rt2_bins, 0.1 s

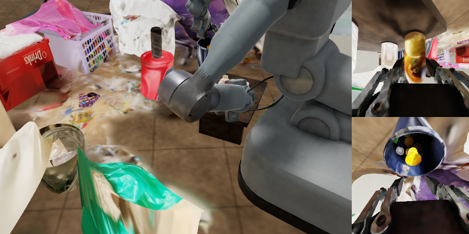R 562 -492 193, 5 -66 -75, 100 9 0, 59. L 290 -11 186, 67 -57 -48, 65 76 1, 51. Camera -255 994 928, 46 -65 -61, -81 -58 0

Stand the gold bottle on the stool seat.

0 128 128 128 128 128 128 107 128 128 128 128 128 128 211
